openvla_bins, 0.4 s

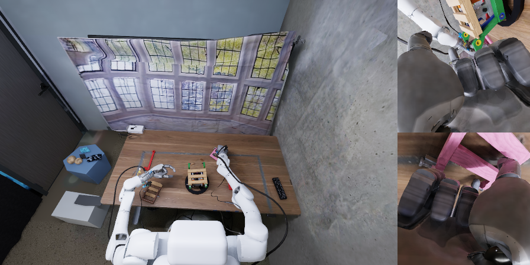R 154 184 1521, -22 51 84, -58 62 -53, 43, tips -57 -143 233, -53 -195 234, -23 -147 130, -4 -151 127, 16 -156 123. L -176 284 1163, 90 43 1, 22 -49 85, 37, tips -70 143 224, -69 189 224, -30 149 127, -9 149 125, 11 154 120. Camera 1293, 1 -65 -76

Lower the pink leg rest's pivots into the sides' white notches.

128 128 128 127 127 129 0 133 119 126 132 140 125 128 128 128 128 128 128 128 128 128 128 128 128 128 128 128 106 128 128 128 128 128 128 128 128 128 128 128 128 128 128 128
